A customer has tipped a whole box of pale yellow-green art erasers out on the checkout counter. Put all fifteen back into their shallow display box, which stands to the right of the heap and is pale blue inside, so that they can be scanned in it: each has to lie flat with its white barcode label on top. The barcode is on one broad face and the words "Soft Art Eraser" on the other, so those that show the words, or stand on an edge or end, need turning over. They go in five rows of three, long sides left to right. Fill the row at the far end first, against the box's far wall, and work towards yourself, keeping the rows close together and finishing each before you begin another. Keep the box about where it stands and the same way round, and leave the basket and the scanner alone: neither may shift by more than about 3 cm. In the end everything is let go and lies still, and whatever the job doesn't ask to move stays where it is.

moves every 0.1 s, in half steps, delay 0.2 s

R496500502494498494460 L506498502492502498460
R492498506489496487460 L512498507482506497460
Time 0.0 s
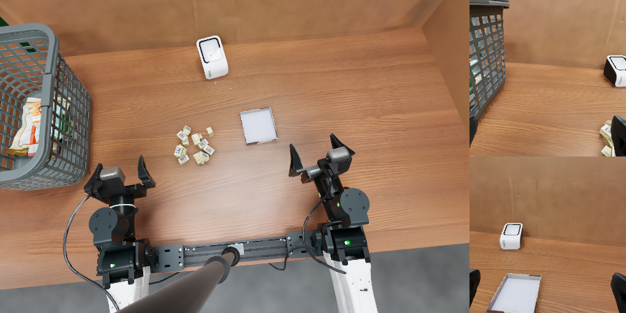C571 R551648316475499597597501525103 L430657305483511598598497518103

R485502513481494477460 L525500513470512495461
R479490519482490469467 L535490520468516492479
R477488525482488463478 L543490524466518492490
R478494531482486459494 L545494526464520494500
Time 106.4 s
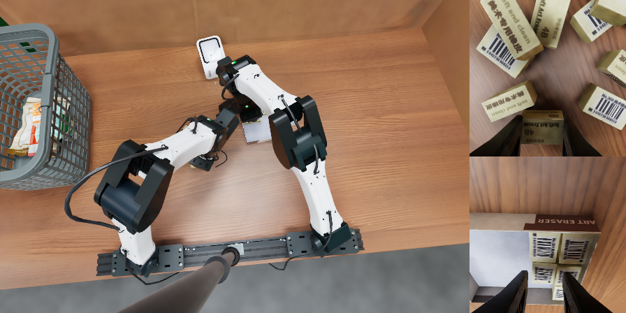C571 R520696355525597504481501598027 L477699320476597510538499593031

L498502496498500500504
R496462508506500502500 L508470502504502496500
R491424516514500507500 L519438511510504493500
R493412512511506513500 L508432504511500487500
R498408500507510516500 L498434502513494479500
R497428486505516526531 L494454496512492469500
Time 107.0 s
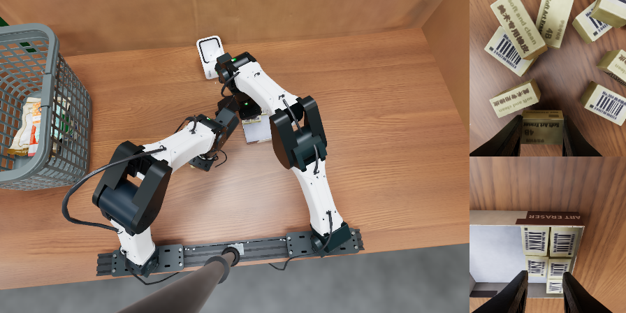C571 R519693357524597506481498598027 L478694320479597512538497592031

R489452471502520536531 L493476490510492462500
R482466455500524540515 L501486486510496456500
R477474447498526544500 L505484484510498454500
R473470445498526546500 L507482482512500453500
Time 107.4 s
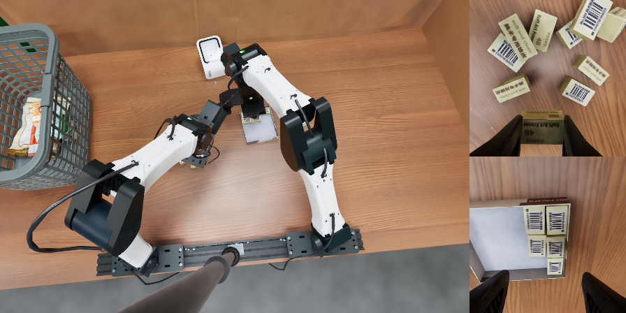C571 R519686356512599507490494599057 L476688322496598521531481593031

R471464444500528550500 L509480484514502453500
R471462446501528552500 L511480483514504453500
R471462444499528552500 L513480483516506453500
R471464442497528552500 L513480481518508455500
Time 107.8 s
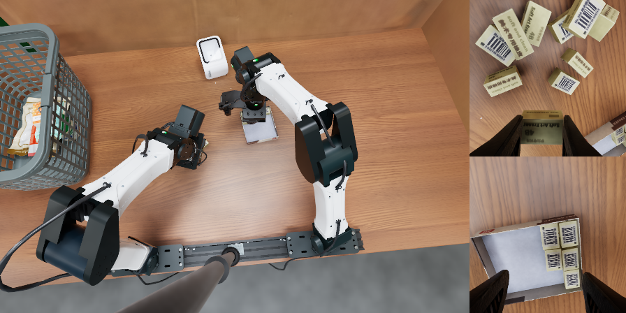C571 R515684350490599510504490599057 L476684322519593532522464591031

R469466442497528552500 L513480481518510455500
R471466442497526554500 L513480481520514457500
R471466442495524554500 L515478481522516457500
R473468443495522556500 L517476479524518459500
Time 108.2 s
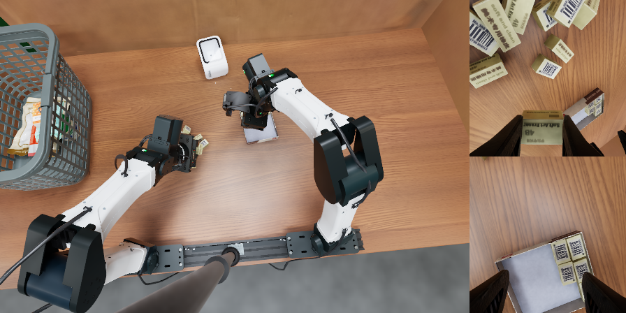C571 R511681345467593518519488597057 L475680323539580545512447584031

R473468443493522556500 L517476479524520459500
R473470441491518556500 L515476477526522463500
R473470441491516558500 L515476475526524465500
R475472439489512558500 L517488473522526467500
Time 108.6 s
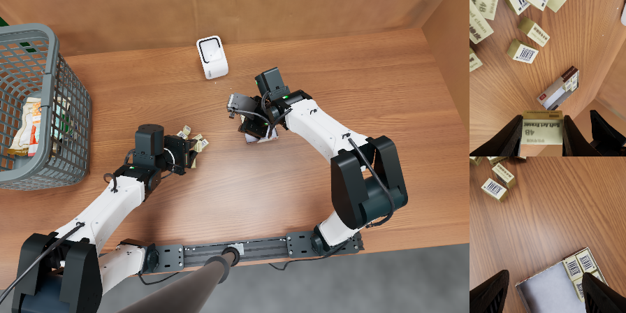C571 R507677341446580526532491594057 L475676323556561555504431572031

R477472437487510557500 L517502473518528469500
R475472437485506557500 L517502471515530471500
R475472437485502559500 L518500469517532475500
R477492433477498557500 L517486471523534475500
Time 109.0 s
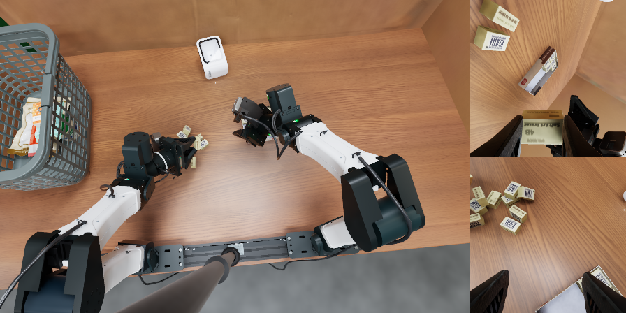C571 R504673337427560533539497592057 L475673323569542559498420560031

R479510431469494553500 L517482473523536477500
R482508429469488551500 L515476477525538481500
R482506429469484551500 L515464485529540483500
R482500429472478549500 L515462487533542484500
